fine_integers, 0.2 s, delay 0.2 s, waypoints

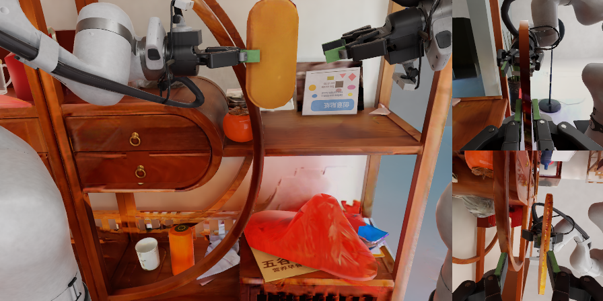R 378 -162 249, 13 95 -27, -99 10 -12, 50. L 354 -8 252, 0 -100 0, -100 0 0, 10. Camera -325 -5 343, 91 8 -40, 7 -100 -5
37834,-16230,24863,-13659,13808,8947,4981,35412,-827,25164,12058,-12109,12072,1045

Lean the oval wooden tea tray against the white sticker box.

36304,-14892,25011,-12808,12841,10705,4942,35406,-841,25209,12102,-12098,12102,37
